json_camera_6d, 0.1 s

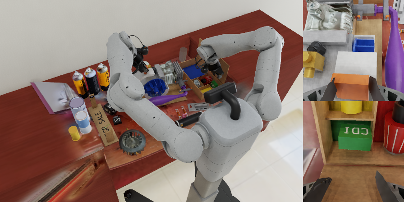R 400 -154 1520, 40 47 79, -45 -65 61, 52. L -30 -173 1317, 43 32 85, 36 80 -48, 36. Camera 1178, 0 -65 -76
{"right": {"position": [0.400, -0.154, 1.520], "rotation": [-0.799, 0.599, 0.051, -0.448, -0.651, 0.613], "gripper": 0.052}, "left": {"position": [-0.030, -0.173, 1.317], "rotation": [0.827, -0.514, -0.227, 0.364, 0.798, -0.481], "gripper": 0.036}}

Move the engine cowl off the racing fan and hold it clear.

{"right": {"position": [0.400, -0.154, 1.520], "rotation": [-0.800, 0.598, 0.051, -0.448, -0.651, 0.613], "gripper": 0.052}, "left": {"position": [-0.046, -0.170, 1.312], "rotation": [0.814, -0.526, -0.248, 0.369, 0.797, -0.478], "gripper": 0.029}}
